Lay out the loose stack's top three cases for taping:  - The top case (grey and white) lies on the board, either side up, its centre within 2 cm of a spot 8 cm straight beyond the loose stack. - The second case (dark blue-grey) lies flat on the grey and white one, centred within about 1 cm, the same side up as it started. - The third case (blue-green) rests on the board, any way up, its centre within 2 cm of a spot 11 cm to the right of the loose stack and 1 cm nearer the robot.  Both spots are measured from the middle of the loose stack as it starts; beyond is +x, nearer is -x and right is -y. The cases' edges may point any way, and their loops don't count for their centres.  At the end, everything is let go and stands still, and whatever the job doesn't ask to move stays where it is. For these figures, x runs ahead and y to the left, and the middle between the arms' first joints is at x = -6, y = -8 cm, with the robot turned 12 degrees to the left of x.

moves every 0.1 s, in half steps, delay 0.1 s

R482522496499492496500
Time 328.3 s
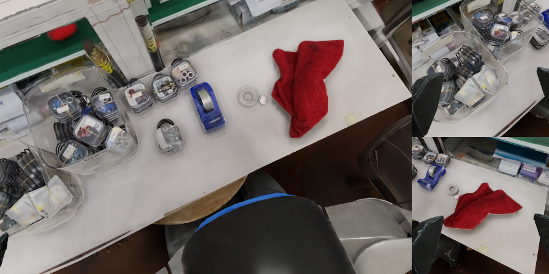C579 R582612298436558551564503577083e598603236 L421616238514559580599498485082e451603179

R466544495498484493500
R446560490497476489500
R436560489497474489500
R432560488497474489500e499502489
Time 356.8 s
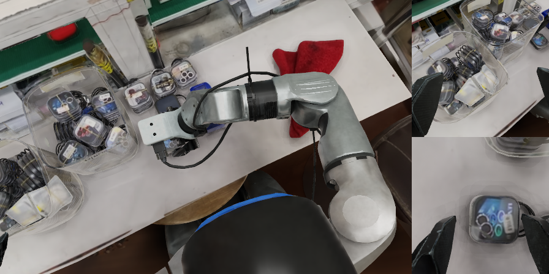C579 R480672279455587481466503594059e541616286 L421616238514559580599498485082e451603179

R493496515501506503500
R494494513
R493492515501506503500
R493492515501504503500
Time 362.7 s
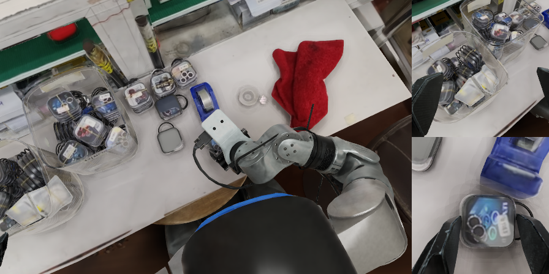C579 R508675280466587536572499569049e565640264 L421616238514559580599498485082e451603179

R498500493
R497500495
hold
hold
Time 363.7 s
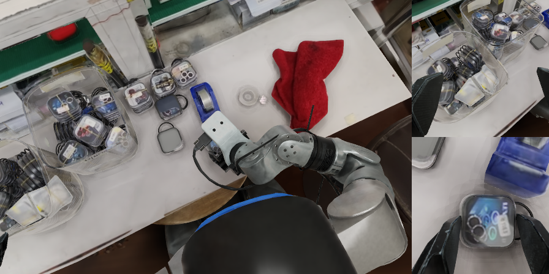C579 R507676280465587535572501570049e565640264 L421616238514559580599498485082e451603179

R503508503
R504506501501500498514
R504504501501500498510
R504504501500500500506
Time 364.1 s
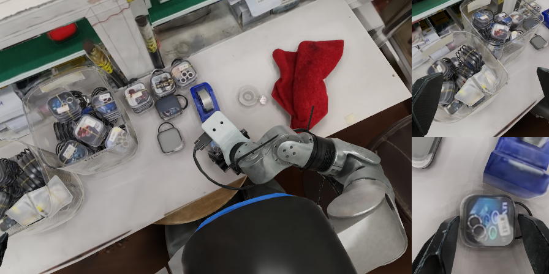C579 R507677280465587535572501570059e566640264 L421616238514559580599498485082e451603179

R503502503
R503502503
hold
R501498503
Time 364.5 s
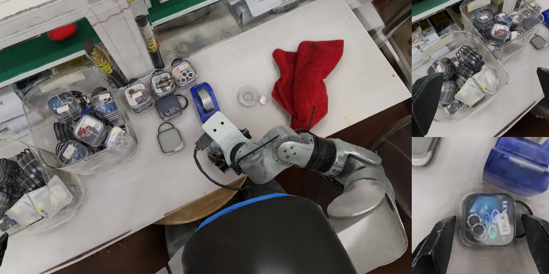C579 R508677280465587535571501570059e566640264 L421616238514559580599498485082e451603179

R501496503
R499482502
R499468502
R501448498498494499500
R506438496498488499500
R510444495497474501500
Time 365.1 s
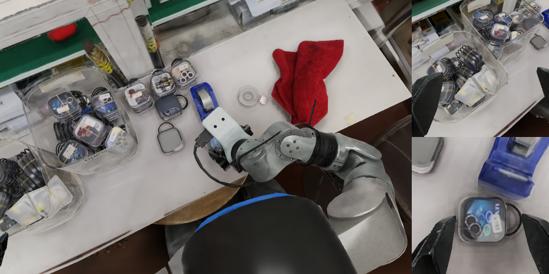C579 R508670281465586536570499572059e567634269 L421616238514559580599498485082e451603179

R515458492496464501500
R517474487494460500508e544362565
R513484475487458500508e530402531
R516490476487458500512
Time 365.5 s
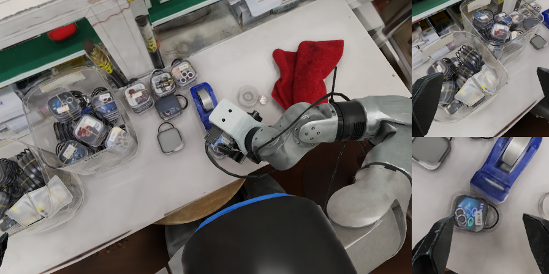C579 R511663282458586528553498585066e573617279 L421616238514559580599498485082e451603179

R522490486494458500508
R527484503502458501511
R527482509504462501508
R522486510504472501505
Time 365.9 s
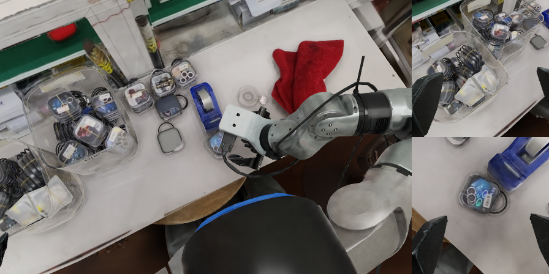C579 R517661279453587512530503595080e578609278 L421616238514559580599498485082e451603179

R518492508504482501500
R514494509504490501500
R515494511504494501500
R511494510
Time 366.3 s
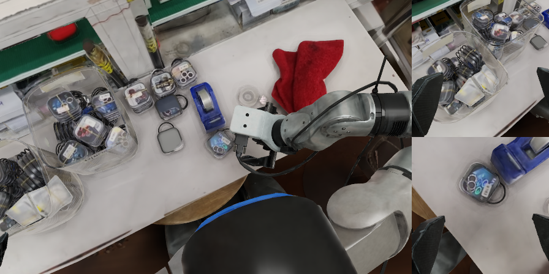C579 R520661279452587507521503598080e582605275 L421616238514559580599498485082e451603179

R511494512504498501500
R509494511504496501500
R511494512
R509494511
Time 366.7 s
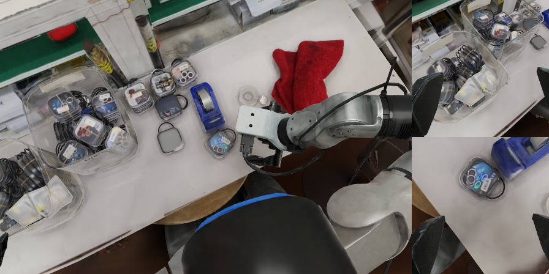C579 R522661279452587506518503598080e583603273 L421616238514559580599498485082e451603179

R505494510
R501494511
R499496510
R499496510
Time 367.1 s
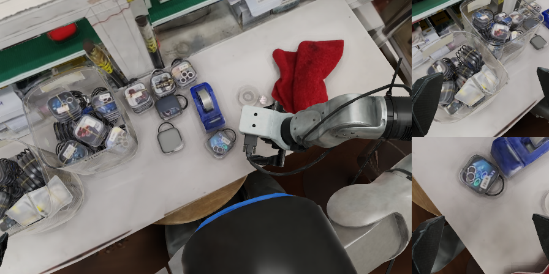C579 R523660279451587506518503598080e584603273 L421616238514559580599498485082e451603179

R501498511
R501498509
R501498509
R501498504
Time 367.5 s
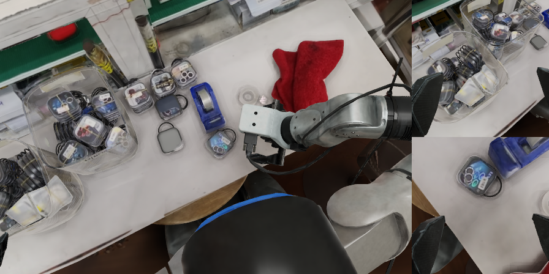C579 R523660280451587507518502598080e584602273 L421616238514559580599498485082e451603179

hold
hold
hold
hold
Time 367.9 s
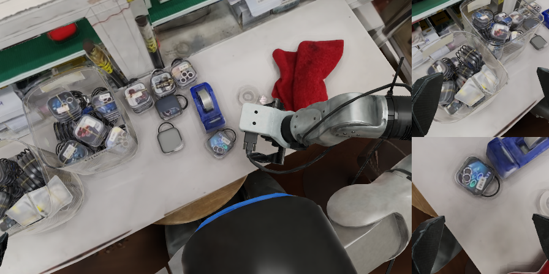C579 R523660281451587508519502598080e584602273 L421616238514559580599498485082e451603179

hold
hold
hold
hold
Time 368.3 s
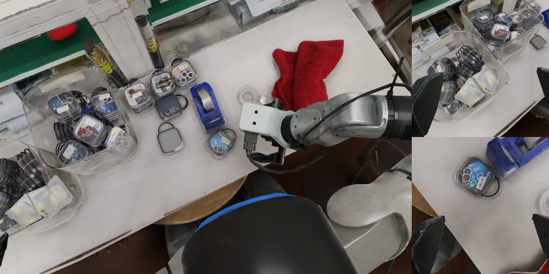C579 R523660281451587508519502598080e584602273 L421616238514559580599498485082e451603179

hold
hold
hold
hold
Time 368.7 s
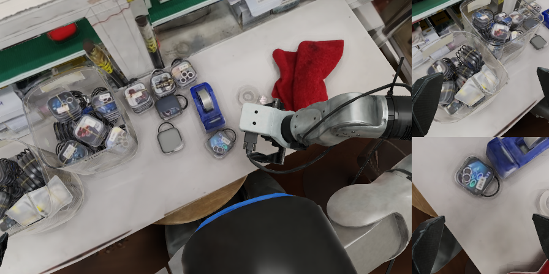C579 R523660281451587508519502598080e584602273 L421616238514559580599498485082e451603179

hold
hold
hold
hold
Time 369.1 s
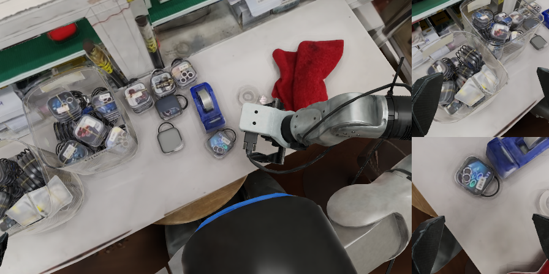C579 R523660281451587508519502598080e584602273 L421616238514559580599498485082e451603179

done
